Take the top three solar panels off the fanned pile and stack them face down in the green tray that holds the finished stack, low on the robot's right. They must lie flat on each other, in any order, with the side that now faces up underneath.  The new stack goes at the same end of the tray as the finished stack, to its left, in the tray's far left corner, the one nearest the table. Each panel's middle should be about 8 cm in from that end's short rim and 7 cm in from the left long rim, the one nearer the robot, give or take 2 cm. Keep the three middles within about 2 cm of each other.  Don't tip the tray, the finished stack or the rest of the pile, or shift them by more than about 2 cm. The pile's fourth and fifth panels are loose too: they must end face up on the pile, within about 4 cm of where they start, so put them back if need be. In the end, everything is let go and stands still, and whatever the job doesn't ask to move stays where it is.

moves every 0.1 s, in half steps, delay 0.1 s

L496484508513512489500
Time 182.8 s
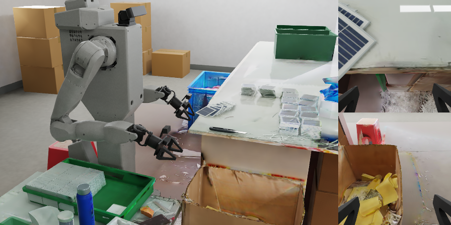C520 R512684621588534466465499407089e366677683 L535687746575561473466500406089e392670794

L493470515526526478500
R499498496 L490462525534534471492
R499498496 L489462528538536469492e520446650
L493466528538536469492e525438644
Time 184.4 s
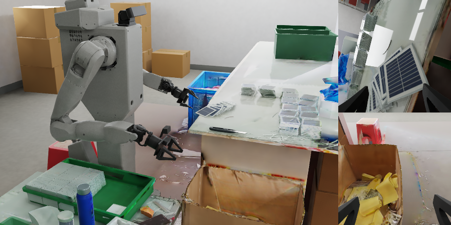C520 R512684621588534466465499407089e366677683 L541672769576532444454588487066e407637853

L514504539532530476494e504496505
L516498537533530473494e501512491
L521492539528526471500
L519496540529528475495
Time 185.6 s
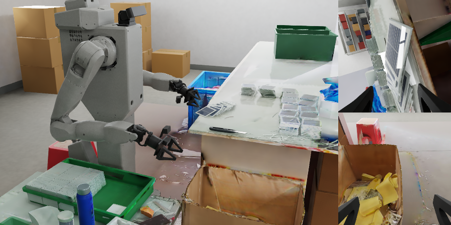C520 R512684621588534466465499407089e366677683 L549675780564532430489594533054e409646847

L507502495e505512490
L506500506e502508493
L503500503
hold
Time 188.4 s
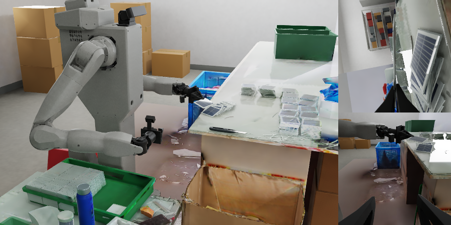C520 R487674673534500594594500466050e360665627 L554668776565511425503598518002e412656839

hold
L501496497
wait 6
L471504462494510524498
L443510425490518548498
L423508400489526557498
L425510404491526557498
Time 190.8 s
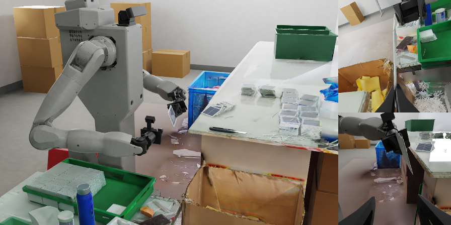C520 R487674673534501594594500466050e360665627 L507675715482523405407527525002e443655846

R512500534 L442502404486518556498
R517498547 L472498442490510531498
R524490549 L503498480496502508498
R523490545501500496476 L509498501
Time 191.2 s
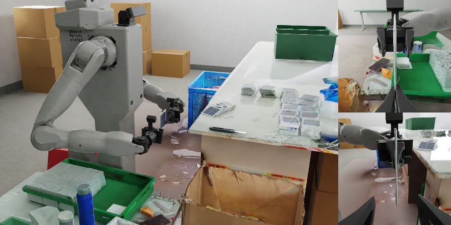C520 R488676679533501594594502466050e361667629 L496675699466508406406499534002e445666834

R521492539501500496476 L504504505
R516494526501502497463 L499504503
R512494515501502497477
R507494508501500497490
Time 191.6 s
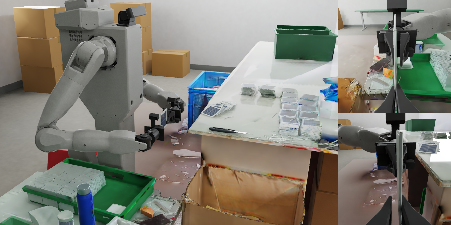C520 R491675686534501594594501466006e364670632 L496675700466508406406500534002e445666834

R505494502
R505496502
R503496503
R503494503
R503494503
R503496503
R501498504
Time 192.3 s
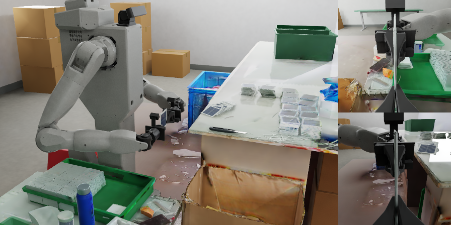C520 R491675686534501594594500466002e364670633 L497675700466508406406500534002e445666834

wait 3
L501500502500500500540
L501500504500498500540
R487506469499504509499 L514490539501500497540
R472514436498508518499 L530480576503500497522
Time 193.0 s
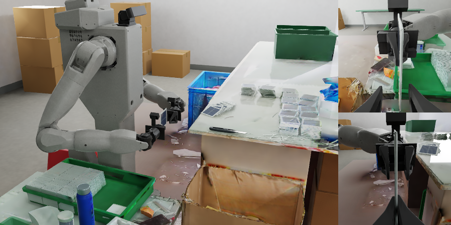C520 R491674686535500594594501465002e362669632 L498675702468508406405500533044e446663837

R457534435498514535499 L554482591515494482509
R449554453499518551499 L564492581525490470500
R447558464502520557499 L563492573528490466500
R447554464501520555499 L565492572530488466500
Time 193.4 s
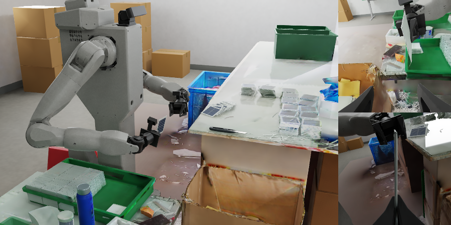C520 R485681675543511590586524456002e354663629 L510672717476523406404511527053e448655847

R450552461498520554499 L569494573530488466500
R449552459499520556499 L565496572530488466500
R450552461499522556499 L566496572530488466500
R450550463500522553499 L564496570530488466500
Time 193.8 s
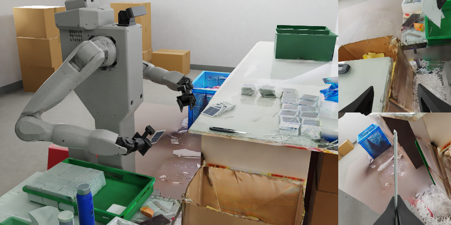C520 R477690667549529582563553443002e343656630 L527670732496546411407532521053e451644856

R450548463500520553499 L566496570530488466500
R451550460501520555499 L566494570528488466500
R452548462500522553499 L566496570529488468500
R453546464500522553499e479476490 L568496569529486468500
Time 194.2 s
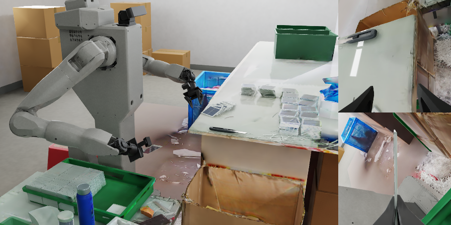C520 R467702658545551573524572435002e337650631 L544668748522563426418553520053e453635862

R453546464502522552499e488440419 L572504557529486468500
R447548460500518553499 L574510545526488467500
R444554446497520561499e514404352 L581528524527490469500
R436562442497524569499e528402354 L581534511525488474500
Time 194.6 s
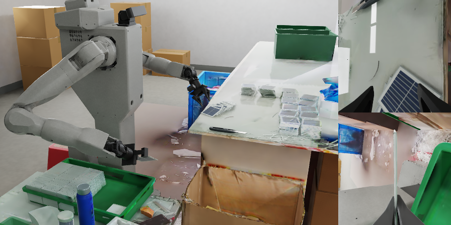C520 R461708652540562568493576435002e336643622 L560670758545567442430567524053e456631864

R447548460498516554499e531414376 L562520501517492481500
R459534470497508537499e525436410 L537496502507498489500
R475520479497504520499e516460445 L515490501
R489506487498500505499
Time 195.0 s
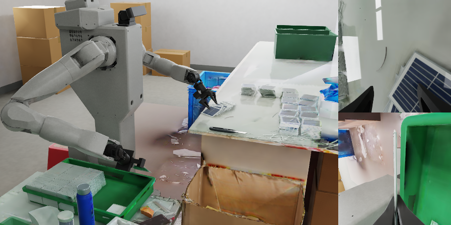C520 R455714648529570565472572436002e339634608 L567673757553567448435571526053e462630863

R497502497
R496502499
hold
R497502497
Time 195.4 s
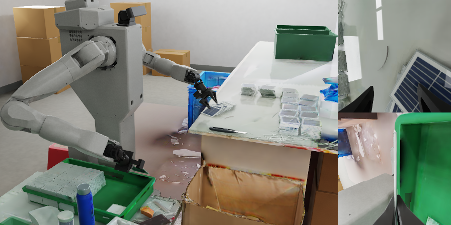C520 R454714647529571565471571436002e340632605 L568672758553567448435571526053e463630863

hold
hold
hold
hold
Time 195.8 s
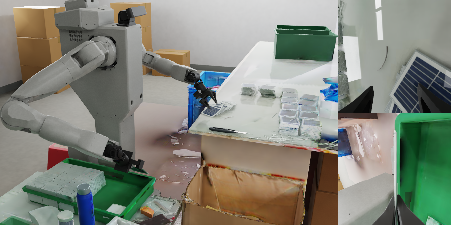C520 R454714647529570565471571436002e340632605 L567673758552567448435571527053e463630863

R496532499 L501512496
R492566501500498500499 L502526493
R490582497e537506467 L502528495
R502572493497500499499e543502461 L508518499
R505552485 L504512501
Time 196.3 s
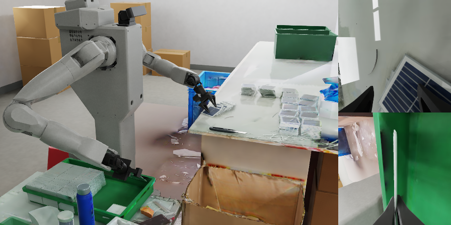C520 R450728650528570566470572437002e342634605 L567678757551569448434570528053e463631863

R511540479 L503514503
R509528490e532496471 L495514508
R501520504e533488462 L486512516
R502506495 L478514527
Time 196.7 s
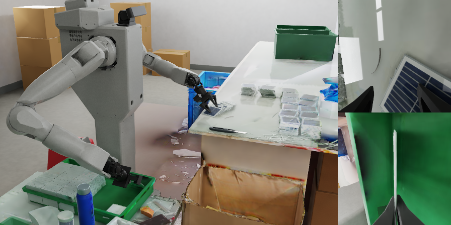C520 R450736649528570565471571436002e348634600 L568678757553567447436572527053e462631863

R517496477 L472514534
R512496487497498499526e523488475 L470516534
R503500497500498500526e523484470 L468518535502498506500
R504500492498498501540 L470518530502498506500
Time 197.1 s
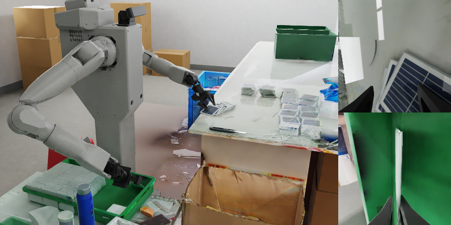C520 R449737649526570566471571436025e351632596 L564677764553566447437573528053e456628865

R513496489497500499534 L472518529
R504498499500500500540 L480506520
R495502504501500502539e516484479 L486496514e472516493
R495502504501500502524e519484476 L476474517502500487500e435526490
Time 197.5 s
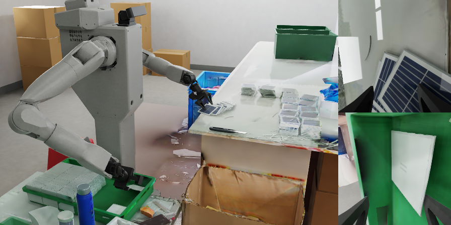C520 R451736648528570566471571436081e353630593 L561677767552569448435570529053e449628866

R502500493497498499509 L470450524499500468500
R508498480 L452468539497500463500
R493504486 L446492551498502465500e339544456
R481508482 L445506567500500464500e328552437
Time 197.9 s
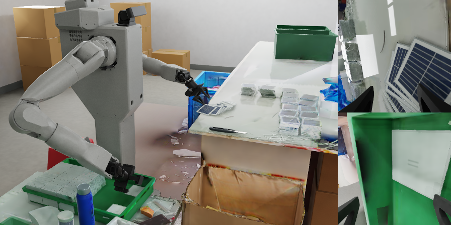C520 R452735645529571565473571435089e354628591 L556670772564556447452583530053e433631863

R477508477 L451498577499500456500e321554423
R475506477e514468474 L451492588501500449500e319546412
R476502475e515464471 L442498593500500447500e320540402
R481482477 L449516576501498461500e352546403
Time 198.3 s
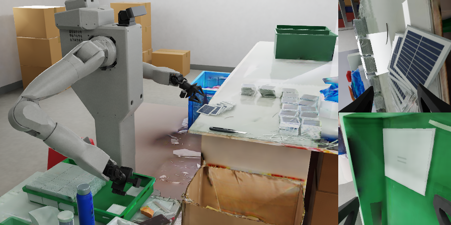C520 R448736641527571565473571435089e356623587 L552669780573541446471591530053e414638855

R487464481 L457532558501498474500e387552405
R485442493501500502488 L476536534499498485500e425560410
R480430503501498504488 L494534513498496494500e460566419
R481428513501498504480 L518516496497496497500e493564434
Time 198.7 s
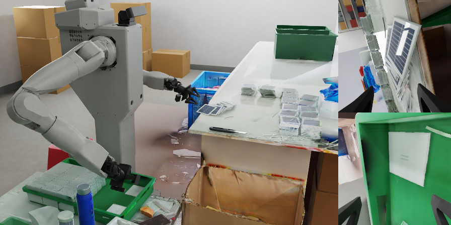C520 R450727637530570565473571435080e359613581 L547674787577534446480593531053e401644845

R485428518499498504487e575382437 L527504482
R483456517499498504494e557420458 L521492488
R484480510e536452476 L510494498e506514487
R482500504 L503498503e498508488
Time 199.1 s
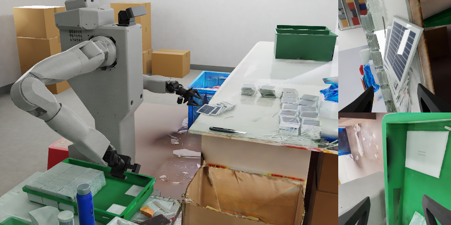C520 R450715639529570565473571435062e367598573 L550675784578532446481594529053e402652837

R493504498
L503496501
R496502499
R496502499
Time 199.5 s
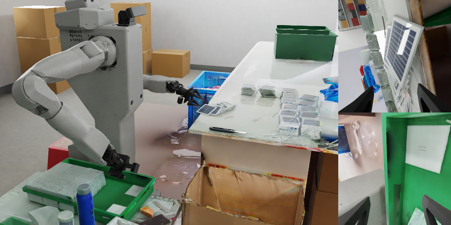C520 R448715640528571565473571435063e369596572 L551675784578533446481594530053e402653837

R496502499
hold
hold
hold
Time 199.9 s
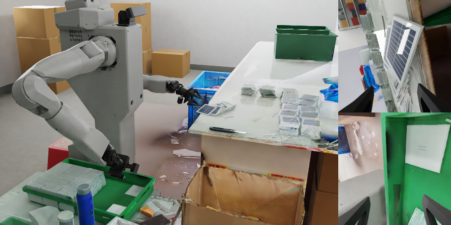C520 R448716640528571565472571435063e369596572 L551675785578533447481594530053e403653836

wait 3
R518482515499492481500 L510504498498506494500
R536464529500482460500 L519508495497514491500
R544452539501478451500 L526512490499510496500e529530481
R542452540502480452500 L525510482e526538471
R543452537502482452496 L529492475
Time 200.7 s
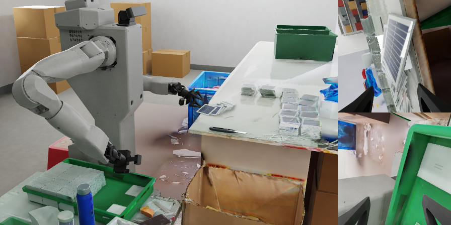C520 R455708645539561569504574433063e368597572 L555677784576530443486594531053e406656835

R544454539503482450500 L524498472
R544454539503480450500 L517500483
R547452541501482451500e483546519 L514502491
R550452537501482451500e486552520 L509496495497500497460e503516480
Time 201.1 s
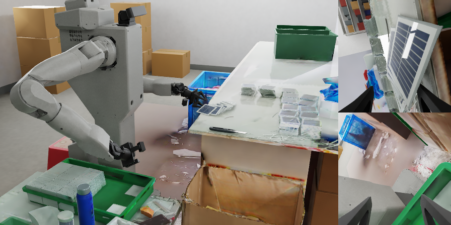C520 R462700652546547575535569436059e365602574 L558676780576529442486595529053e409661832

R552448538502480448500 L503492497495500493460e497516475
R555448535502482448500 L499488498492502490461
R550452537503482450500 L496490501490502491481
R550452537503482450495 L498490505491502493500
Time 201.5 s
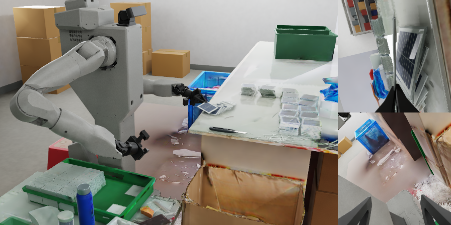C520 R472689661547527584569548446059e363615580 L559674779577521440493597525002e410663829

R552452537503482450495 L497488503493502492500
R552450537502482448495 L493482505493502492500e489508483
R552448537501482449500 L490480508494500494498e485506482
R552450537501482449500 L483474512494500496498
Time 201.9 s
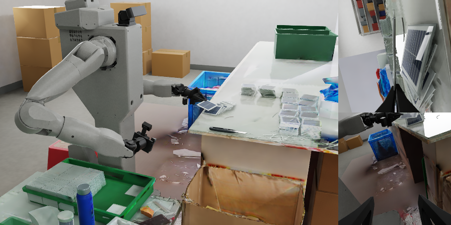C520 R480680668541511591588520458052e364630587 L558671781577515438498598520002e408663827

R549448535502482448500 L476472515497502497498
R535468521504490469500 L481478511
R518486508503498490500 L492494503e491500493
L496502495e498506488
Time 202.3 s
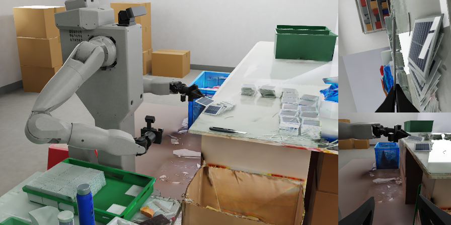C520 R487673673535500594594499465052e369641592 L556667784577513438499598520002e405662827

R496504499 L499498496
R496504501
R496504501
R498504501
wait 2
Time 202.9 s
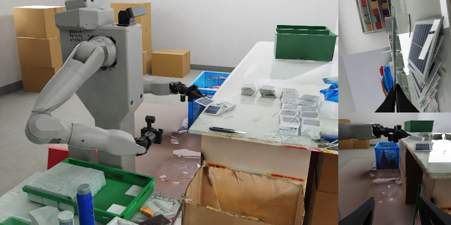C520 R487674673534500594594500466052e369641592 L555667783577513438499598519002e405663826

hold
hold
L472506457492510524498
L443512414485520548498
L424510389482528556498
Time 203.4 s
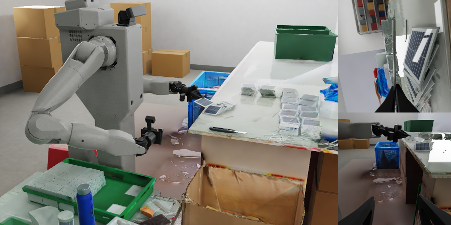C520 R487674673534500594594500466052e369641592 L550669775571522433482598513002e405661828

R498500501 L426508397484528555498
L434502405486526554498
L432496401486526554498e544488539
L429494398484528555498e551498528
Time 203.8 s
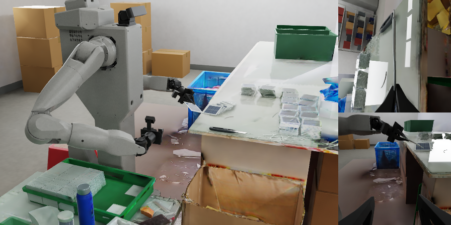C520 R487674673534500594594500466052e369641592 L534671754543537418446583509002e409657836

L434492401484526555498
L437504402484526555498
L437514404486526554498
L439518403484526555498
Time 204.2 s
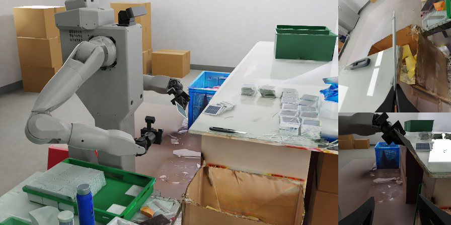C520 R487674673534500594594500466052e369641592 L519672732510536407418556513002e420659838

L441526407484524555498
R501500502 L444518405484524555498
R501500502 L444510403484524555498
R506500517 L445506401484524555498
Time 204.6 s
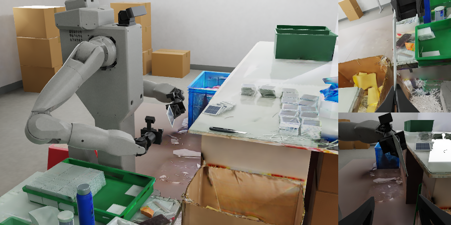C520 R487674673534500594594500466052e369642592 L506676715482526405406525524002e429664834

R512500534 L444504399482522556498
R519498546500500500495 L471502438488512532498
R525492551499502498495 L501498478495502508498
R525490544499502498477 L510498503
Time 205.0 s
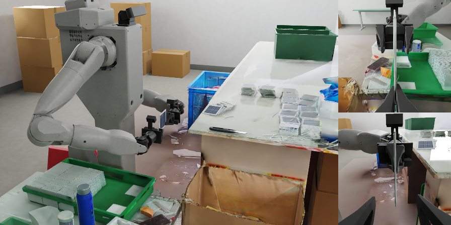C520 R488676680534502594594501466047e370646595 L496677699465507406406499535002e434673822

R521490541501500497480 L505502507
R517494528501500497465
R512494517501500497476
R508496505499500498489
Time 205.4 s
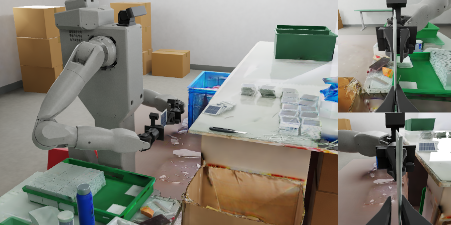C520 R491675686535501594594501465002e372651599 L496677700465508407406500535002e434673822

R505496502
hold
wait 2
L503500501500500500540
L501500504500500500540
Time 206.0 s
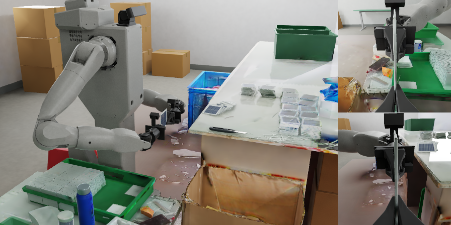C520 R491675687534501594594500466002e372651599 L497677700465508407406500535007e434672823

R488502472500502506499 L516490539502500499540
R476508445500506511499 L531480574503498497522
R462530442498512529499 L552484585514494484509
R453548453497516546499 L558492577523492475500
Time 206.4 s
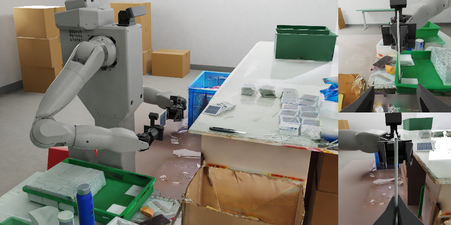C520 R490675681537503593593505463002e370647596 L503674709468511406405502532052e435670827

R445552467499518551499 L561492569525490470500
R446548469501518549499 L568490569524488468500
R449548465499518549499 L568492569527488469500
R452546462499518549499 L565494568527488469500
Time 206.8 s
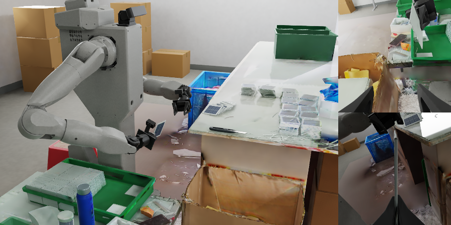C520 R480685672547519586577538449002e362632588 L518672725483535408405520525053e440662839

R450544463499518549499e478436476 L565492568527488469500
R449546465499518549499e482440479 L568492569525488470500
R446548469501518551499 L567492567525488470500
R442550470501516551499 L568492569527488469500
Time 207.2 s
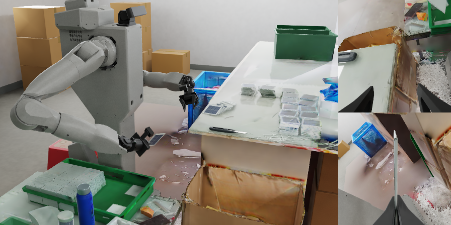C520 R474692665550534580555558440002e359621584 L532671738500551414409535521053e443656846

R447548466499516549499 L565490568527488469500
R454544461498518548499 L567490567525488470500
R451542465498518548499 L567492567525488470500
R450544467499518549499 L570492568525488470500e510468528
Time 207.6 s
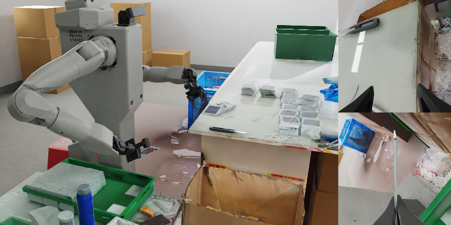C520 R465701658546551573524572435002e360611579 L546668752521564426417552520053e445650851

R450544467501516549499 L574502556525488470500e519472523
R453542464500518547499 L576512545527488469500
R454544461498518548499e523470481 L581528524526488471500
R452544462499518549499e520478484 L586536507524488472500
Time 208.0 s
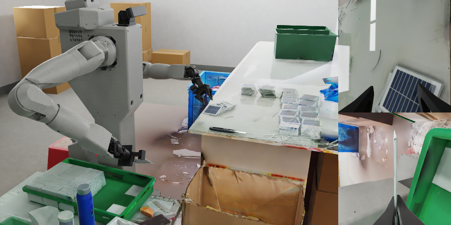C520 R456709652536565568488575435002e363605576 L562669762543568441429566524053e449646855

R480524473497510527499 L556520501513494483500
R506504483 L525498504504498494500
R508496497 L506492504
hold
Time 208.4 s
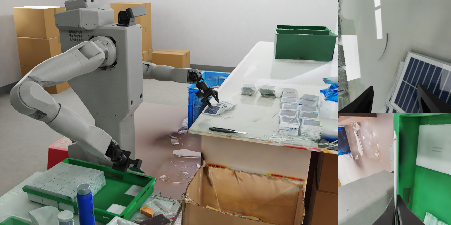C520 R451714647528571565471570435002e365602575 L571673763552568449435571527053e454646854

hold
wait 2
R499534498 L499510492
R499566498 L498520484497500499500
R504586499e454610561 L498524488
